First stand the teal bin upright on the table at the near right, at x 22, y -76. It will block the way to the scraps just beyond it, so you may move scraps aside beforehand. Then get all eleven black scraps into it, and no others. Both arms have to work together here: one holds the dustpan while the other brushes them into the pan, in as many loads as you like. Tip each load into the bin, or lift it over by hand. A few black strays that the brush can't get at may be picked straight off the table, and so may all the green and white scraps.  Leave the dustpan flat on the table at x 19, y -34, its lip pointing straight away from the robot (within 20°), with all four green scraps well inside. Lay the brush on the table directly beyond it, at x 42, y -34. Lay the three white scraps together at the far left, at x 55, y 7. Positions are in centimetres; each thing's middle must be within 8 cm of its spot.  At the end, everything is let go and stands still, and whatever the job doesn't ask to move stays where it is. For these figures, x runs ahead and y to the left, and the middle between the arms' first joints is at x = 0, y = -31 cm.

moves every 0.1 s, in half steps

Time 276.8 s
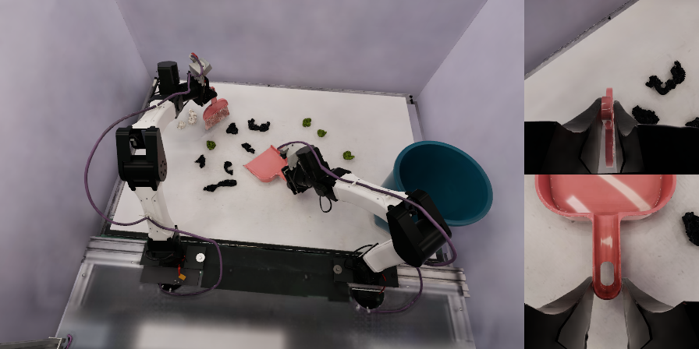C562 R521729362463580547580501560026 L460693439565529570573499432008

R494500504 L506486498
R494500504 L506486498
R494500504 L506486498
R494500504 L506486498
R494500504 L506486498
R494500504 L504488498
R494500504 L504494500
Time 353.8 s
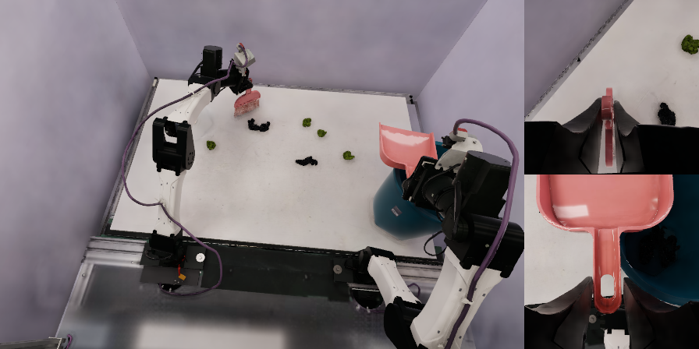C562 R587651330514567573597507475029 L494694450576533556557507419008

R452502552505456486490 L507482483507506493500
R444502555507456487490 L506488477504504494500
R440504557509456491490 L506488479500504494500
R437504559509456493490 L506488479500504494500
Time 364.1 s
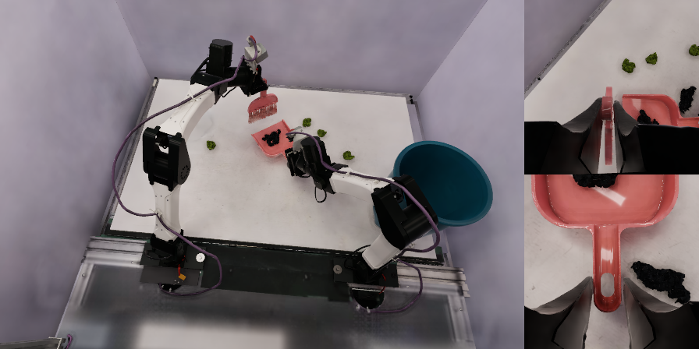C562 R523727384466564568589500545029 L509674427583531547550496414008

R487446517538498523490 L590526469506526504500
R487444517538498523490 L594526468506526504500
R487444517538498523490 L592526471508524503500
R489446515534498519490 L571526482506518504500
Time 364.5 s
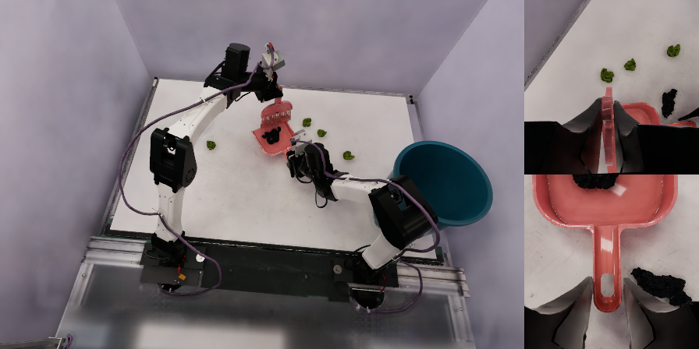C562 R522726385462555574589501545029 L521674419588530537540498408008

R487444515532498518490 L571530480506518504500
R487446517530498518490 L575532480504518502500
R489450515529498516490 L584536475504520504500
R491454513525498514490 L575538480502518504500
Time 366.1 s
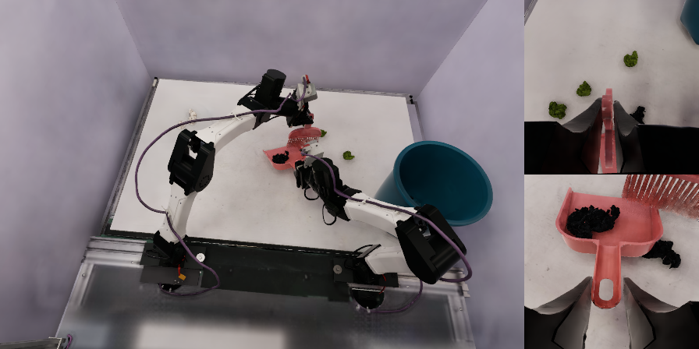C562 R528718372469552579594504534029 L547687402595528515516500401008

R538500443489520493490 L504540498496496504500
R545504432485520491490 L506534496496496504500
R550510426483524489490 L506526496496496504500
R557514411477526488490 L506520498498496504500
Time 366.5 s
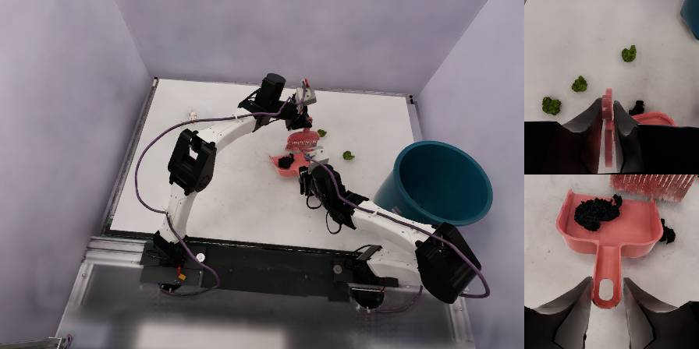C562 R532716364476557579596503527029 L546691401594530515516498401008

R562516403473526488490 L508512501
R565520407469528486490 L508504505
R565520411467528487490 L508502505
R560522417465526485490 L508502505
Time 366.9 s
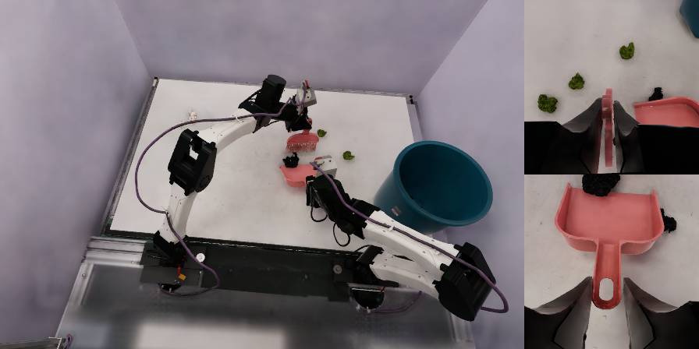C562 R538716354484564576598503518029 L546692400594531515517497401008

R558520421463524485490 L508502505504496500500
R551534434465520487490 L508502505504496500500
R546546442469516486490 L509502507504496500500
R535556457475512488490 L509500507506496500500
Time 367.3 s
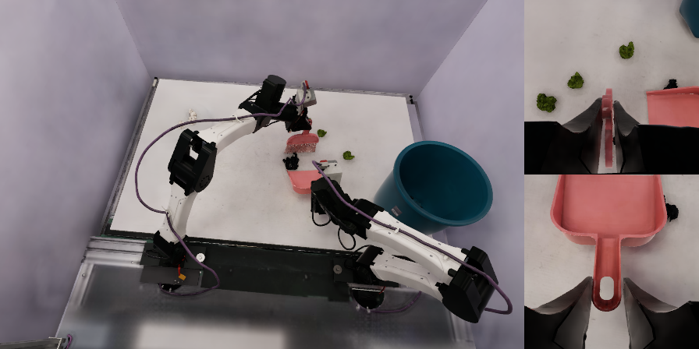C562 R544718346493574567600502507029 L546693400594531515517496402008

R526554468479508490490 L509498507506496500500
R522556474483504491490 L509498507506496500500
R520552474485502491490 L509498507506498500500
R518550476487500493490 L508498505506498500500
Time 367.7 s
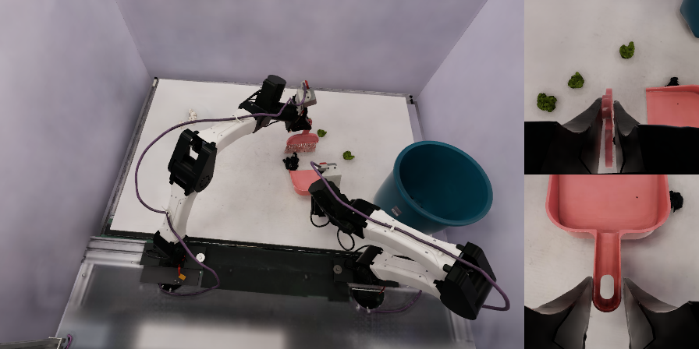C562 R545723345496577564600501505029 L546693400594531515517496402008

R514546479488500495490 L508498505506498500500
R512548479488500495490 L509498507506498500500
R514544479488498495490 L508498505506498500500
R514542479488498495490 L508498505506498500500
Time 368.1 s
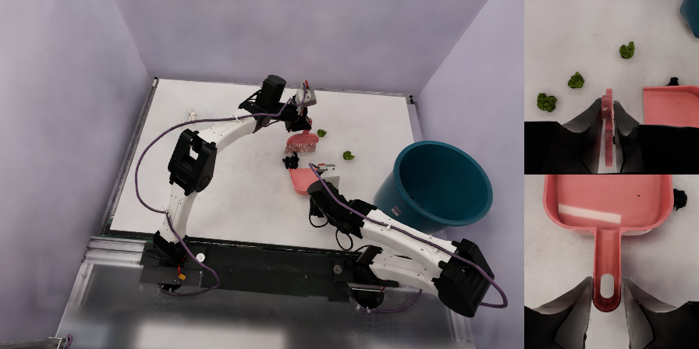C562 R545725345497577563600500505028 L546693400594531515517496402008

R514540479488498495490 L508498505506498500500
R514536477488498495490 L508498505506498500500
R514536477488498495490 L508498505506498500500
R514532475490498495490 L508498505506498500500
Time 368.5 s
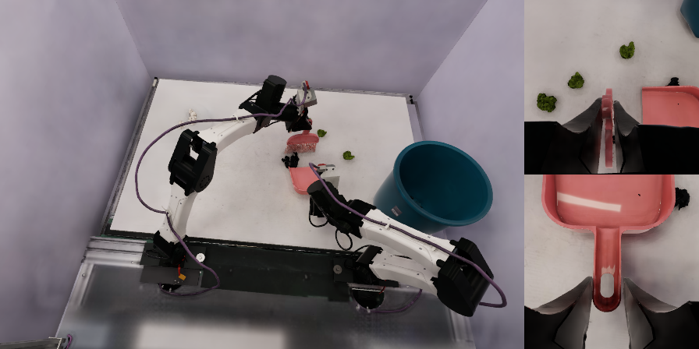C562 R545726345496577563600501505028 L546693400594532516518496402008

R514532475490498495490 L507498507506498500500
R516532475489498493490 L505496508
R516530475489498493490 L503496508
R516530477489498493490 L503496508
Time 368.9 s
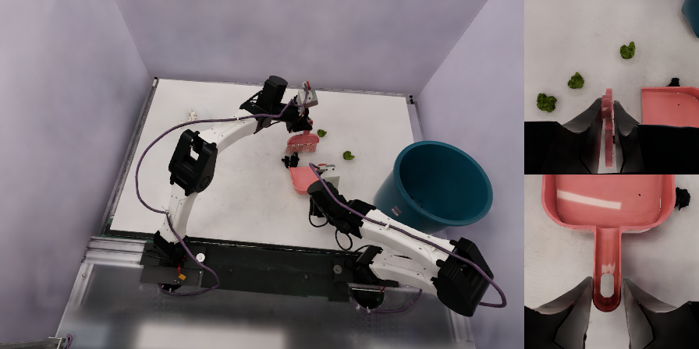C562 R545726345496577563600501505028 L547693400593532516518497402008

R516530477489498493490 L503496508
R516530477489498493490 L503496508
R514530475489498493490 L503496508
R516530475489498493490 L503496508
R514528477490498495490 L503496508
R516524479490500495490 L503496508
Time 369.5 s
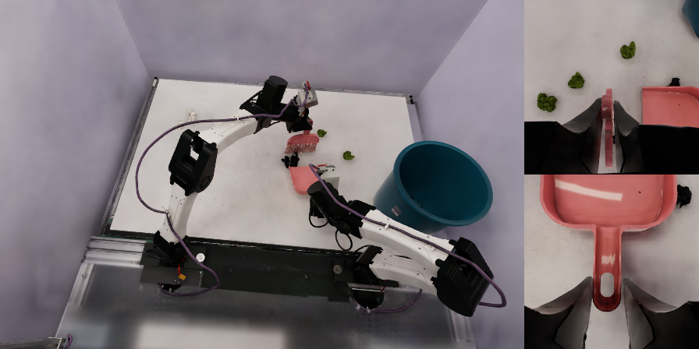C562 R545727345496578563600501505028 L547693400593532516518497402008

R514524479490500495490 L503496508
R514522479490498495490 L502496506
R514522479492498495490 L502498504
R514522479492498495490 L502498504
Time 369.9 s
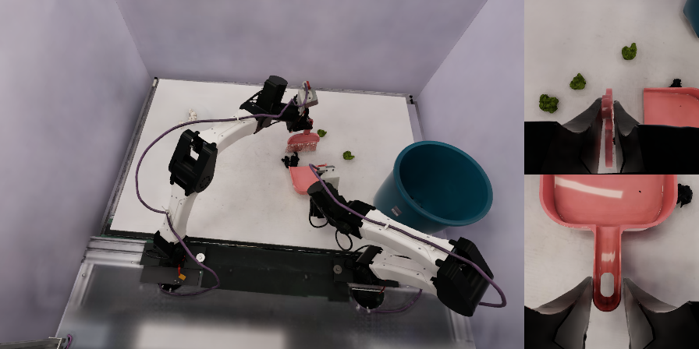C562 R545727345496578563600501505028 L547692400593531517518498402008

R514522479492498495490 L502498504
R513520481492498495490
R513520481492498495490
R513518483492500495490
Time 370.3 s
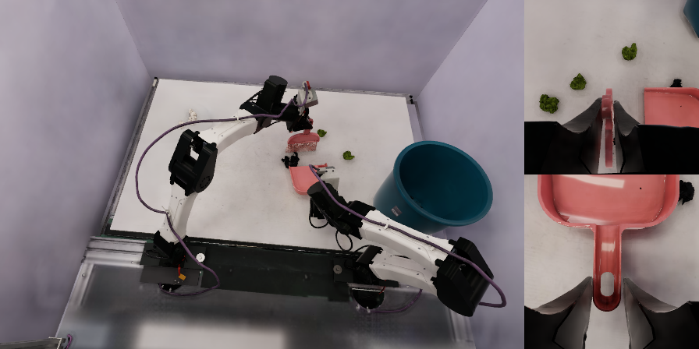C562 R545728344496578562600501505028 L547692400593531517519498402008

R513516483494500494490
R513514485494500494490
R513514485494500494490
R513514485494500494490
R511514485494500494490
R511514485494500494490
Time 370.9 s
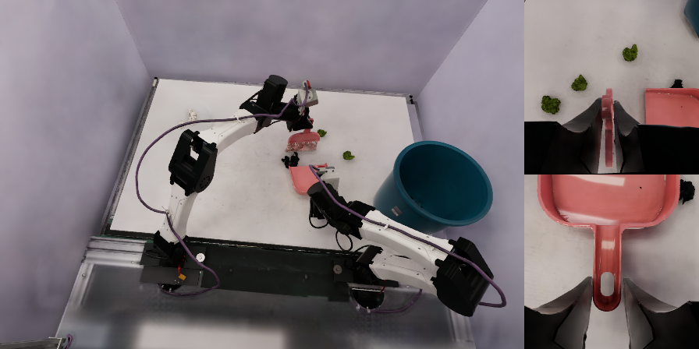C562 R545728344496578562600501505028 L547692401594531517518499402008

R513514485494500494490 L500504500
R513514485494500494490 L500506500
R513514485494500494490 L500506500
R513514485494500494490 L500506500
R513508485494500494490 L500500500
R513504485496500494490 L500492500
R513488485500500496490 L500470500
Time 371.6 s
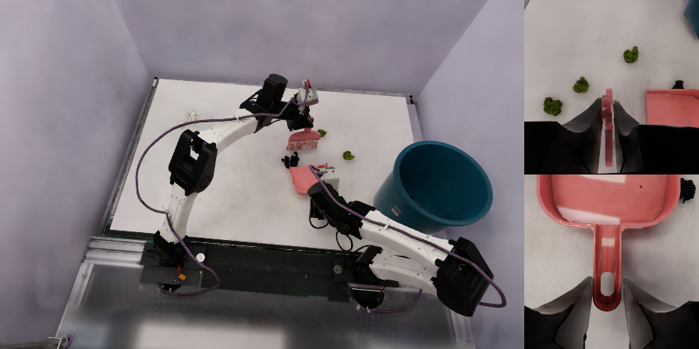C562 R546729344497579561600500505028 L547690401594530517518500402008

R513472485504500498490 L498452498
R507456485508498499490 L484444497496498502500
R497442492514496501490 L471444494492496505500
R482438501516488503490 L439464495491490507500
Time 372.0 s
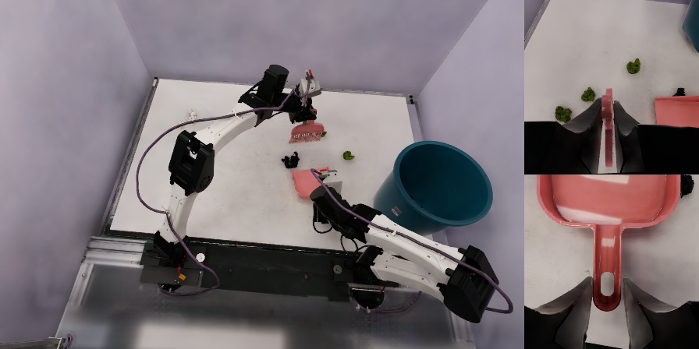C562 R547727339496580560600499508028 L548681402594528518518502402008

R471436510520482504490 L416466499490484505500
R467440517520484504490 L416466499492484503500
R459446519520476504490 L398470508494480500500
R449448520521470506490 L397480512494478500500
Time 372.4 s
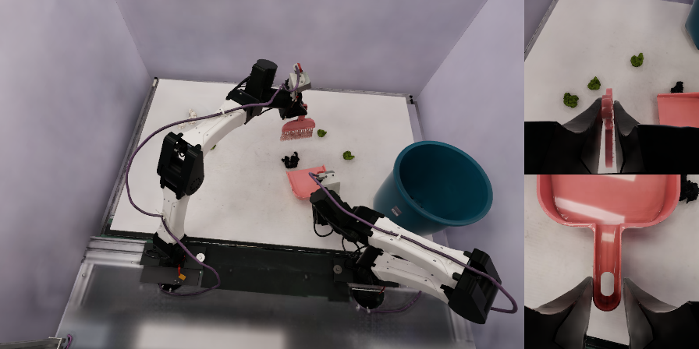C562 R545724338492578562599498516028 L538676403593528524524501403008

R444448523521466508490 L392498509492476501500
R430446526521460512490 L391498513494474500500
R426448526521456512490 L391490515496474498500
R424448528521456514490 L395482514498474496500
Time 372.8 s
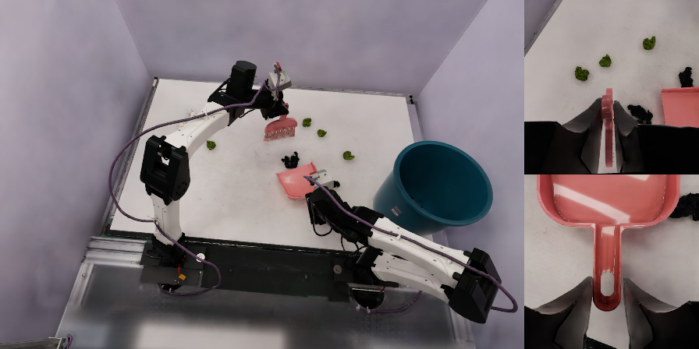C562 R539723338482576562595498531028 L523677405589530533535500406008

R424450528521456512490 L395480514500476496500
R426452530521458514490 L393484513500476496500
R428452530521460514490 L395488510498476496500
R436450529519466515490 L395492510496476498500
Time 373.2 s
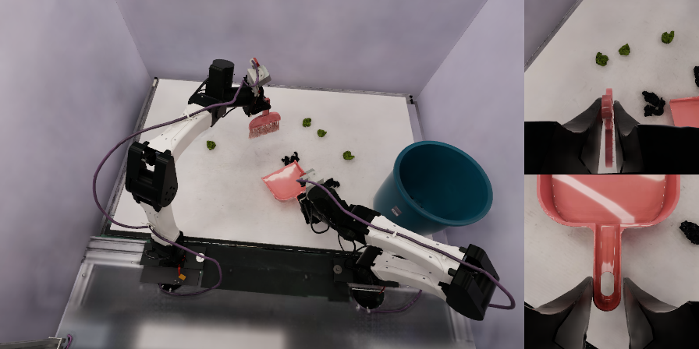C562 R532722338469575559588499547028 L508674409585529544545501411008

R444452529519474513490 L398494508496476498500
R452452528517480513490 L406496506496478498500
R458450527517484513490 L426502500494482498500
R462448527517488515490 L438502499494484498500
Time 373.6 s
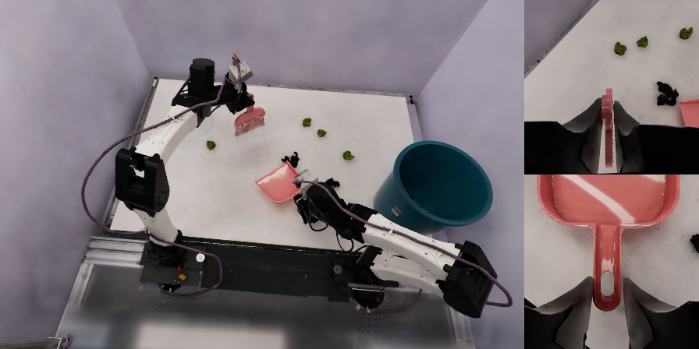C562 R529723338465575556584499554028 L496672411581528552554501416008

R466446529517492515490 L446504498494488498500
R468446529517494515490 L450508496494488498500
R470448528517494513490 L452508496494488498500
R470448528517496513490 L457506493494490498500
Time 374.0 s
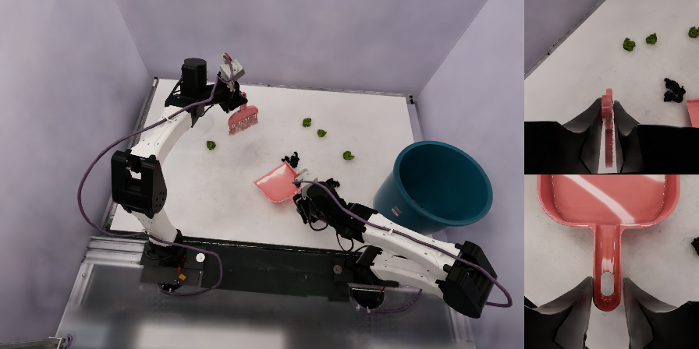C562 R528722338463574556583499555028 L490672413578528556558501418008

R470448528517496513490 L463504493494492498500
R470448528517496513490 L467504493494492498500
R470448528517496513490 L469506490494494498500
R470448528517496515490 L469508488494494498500
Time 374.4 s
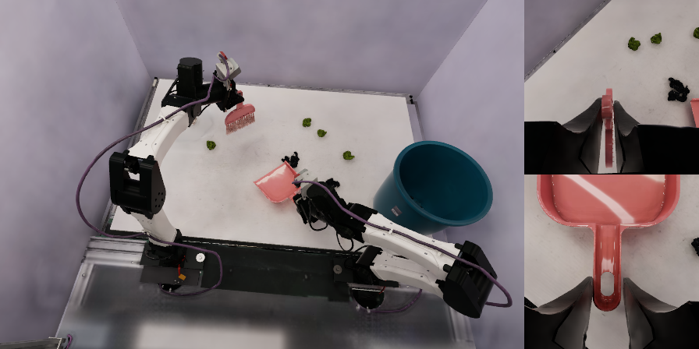C562 R528722338463574556583499556028 L487672414577528557559502420008

R470448528517496515490 L467508489494494498500
R470448526517496513490 L471510488494494498500
R472448526517496513490 L477508488494496498500
R472450526517496513490 L485510485494498498500
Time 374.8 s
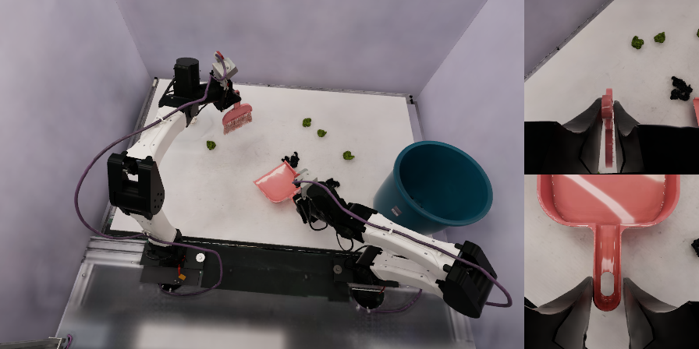C562 R528722338463574556583499556028 L485672414576528559561502421008

R472450526517496513490 L487510487494498498500
R472450526515496513490 L487510487494498498500
R472450526515496513490 L487510487494498498500
R472450526515496513490 L487510487494498498500
R472450526517496513490 L487510487494498498500
R472450526517496513490 L487508489494498498500
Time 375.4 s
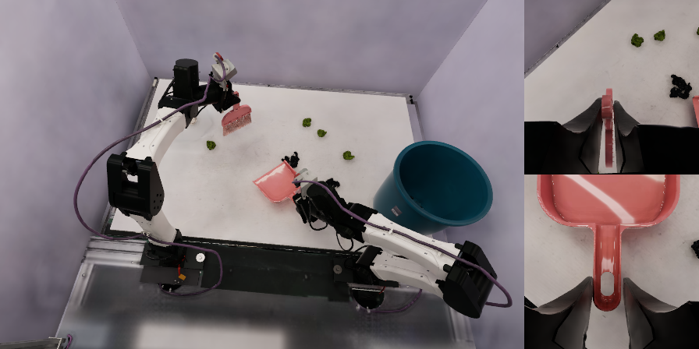C562 R527721338462573556583500556028 L484672413576529559561501421008

R474452524515498511490 L491502491
R480458522513498509490 L497502492
R482460520513498509490 L501504492
R483464517511498509490 L502506494
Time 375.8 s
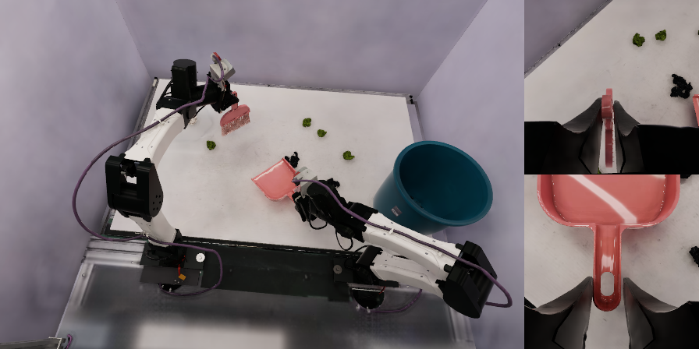C562 R526720339461572557583500556028 L483672413575528560562501422008

R483468517511498507490 L502506494
R483466517511498509490 L502506494
R483466517511498509490 L502506494
R483466517511498509490 L502506494
R483466517511498507490 L502506494
R483466517511498507490 L502506494
R483468515511498507490 L502504494
R485472513509498507490 L502504496
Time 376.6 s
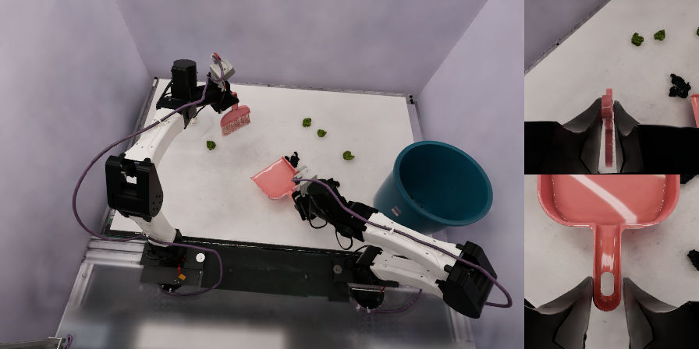C562 R526719340460571558582500557028 L483672413575529559562500422008

R487476511509498507490 L502502496
R487476511508500505490
R487476511508500505490
R489478511508500505490
R491478513506500506490
R491478513506500506490
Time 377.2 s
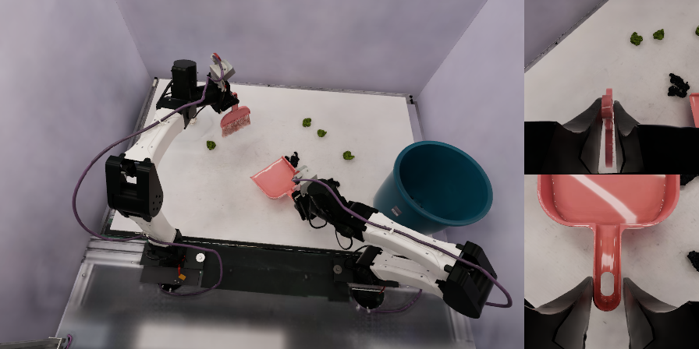C562 R526718340460571558582500557028 L483673412575529559562499421008

R489478511506500506490
R489478511508500505490
R489478511506500506490
R489478511506500506490
R489478511506500506490
R489478511506500506490
R491480509506504506490 L512500501500504500500
R493482507506508506490 L524502500502508500500
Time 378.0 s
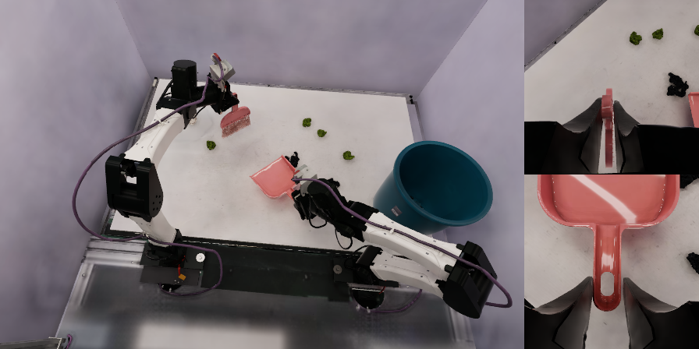C562 R525717341460570559583500557028 L483673412576529559562499421008

R498490498504518506490 L554506500502516500500
R504496494502528506490 L578508502502524500500
R503498490502528506490 L583510505502526502500
R511502491500536504490 L595516508502530502500
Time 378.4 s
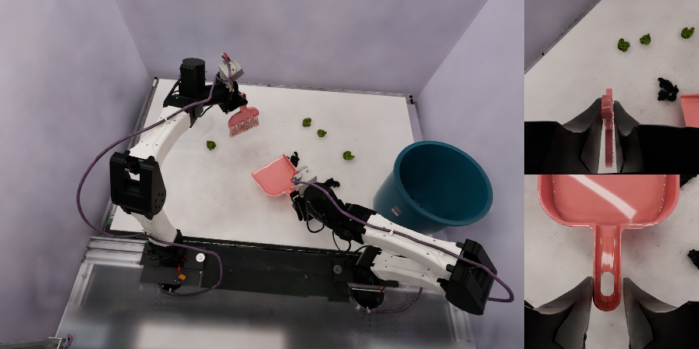C562 R524716340463568563586500551028 L492672411581528552554499416008

R517506491498540504490 L593524509502530504500
R523510488496544502490 L599526508502530504500
R521510492496536500490 L581524508502524504500
R524510494494538498490 L583524505502526504500
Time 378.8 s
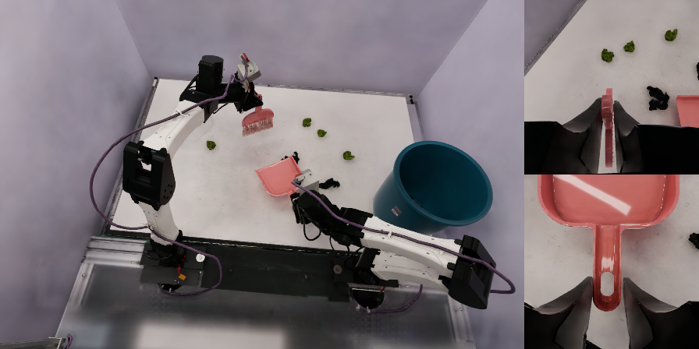C562 R525717339471568567592502538028 L504674410587528541543499410008

R522506496492542497490 L585524505502528504500
R522504494490542497490 L591522507504530504500
R522506496488544495490 L602530502504532504500
R528510498483544493490 L604536498502534504500
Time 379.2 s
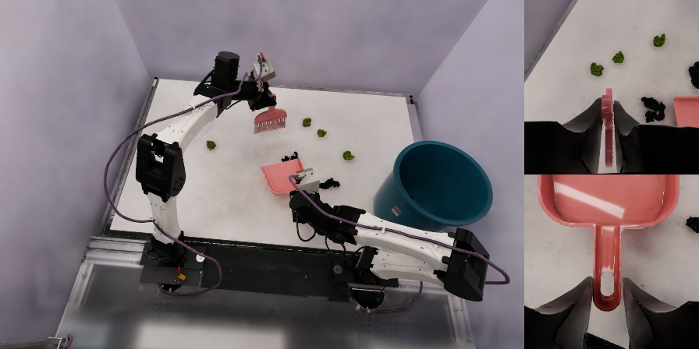C562 R526717339481572567597505523028 L517674411591528531532501405008

R528512498483540491490 L592534499502530504500
R528524496483536489490 L588542499502530502500
R530536498483532489490 L580550496500530502500
R530534498487524489490 L562546497500524502500
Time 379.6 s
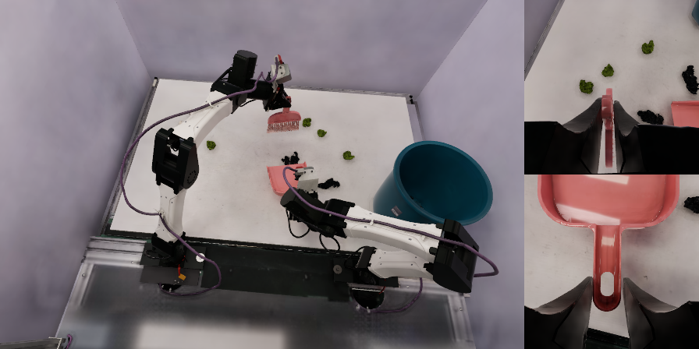C562 R526720339491577563599504510028 L528677410594527519519503402008

R528542498489518491490 L546558496498518502500
R522540498493512493490 L532564493498512500500
R520538498494510494490 L524554496500510500500
R518542497494508494490 L520562494500508500500
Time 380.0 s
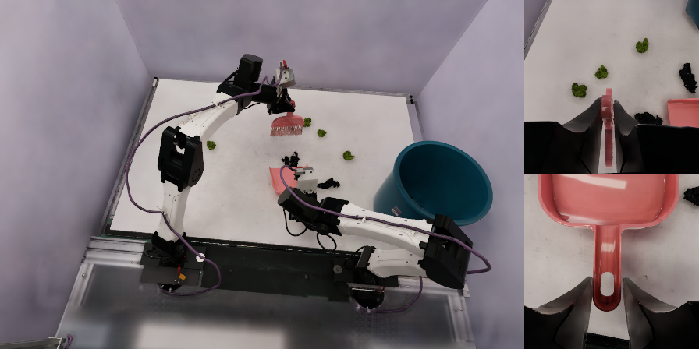C562 R527723340494579561600503506028 L531681409595527515515501401008

R522544494494506494490 L520558494500506500500
R523546492493506493490 L517556493
R525544490493506493490 L517546493500504500500
R523538490493504493490 L519534492
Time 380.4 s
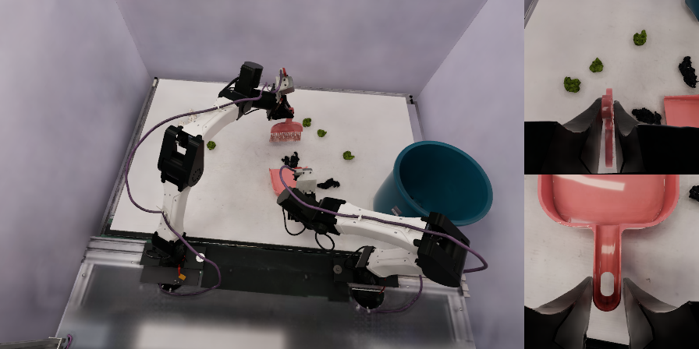C562 R526726340494580560600504505028 L531688408595529513514499401008

R525534490495504492490 L519526490502504500500
R525530490495504492490 L517522491
R527530488495504490490 L517518491500502500500
R527530488495504490490 L515518491
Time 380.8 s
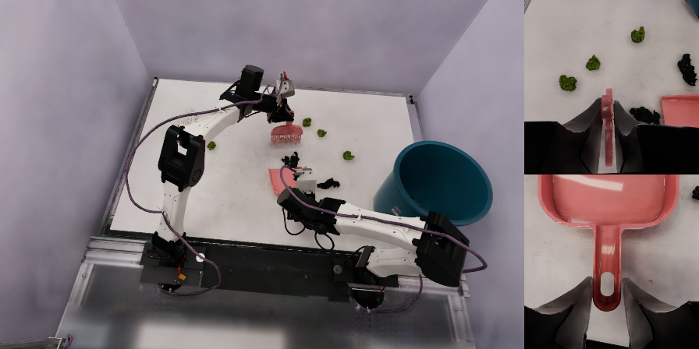C562 R526726341493579560600505505028 L531691407595529513514498401008

R529530488495504490490 L515514493
R529528488495504490490 L514508495
R529528486495504490490 L516500497
R529528488495504490490 L516498499
